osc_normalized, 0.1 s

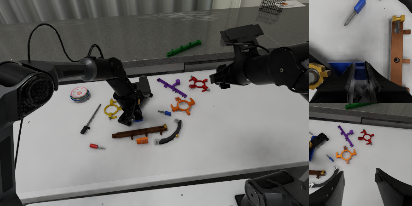R 248 -247 245, 69 10 -71, 16 -99 3, 45. L 344 -1 31, 4 -37 -93, -100 -10 0, 16. Camera -172 -31 582, 72 -4 -70, -9 -99 -4

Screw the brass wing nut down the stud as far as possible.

[0.000, 0.000, 0.000, 0.000, 0.000, 0.000, 0.10, 0.005, -0.019, 0.002, -0.001, -0.001, 0.078, 1.00]
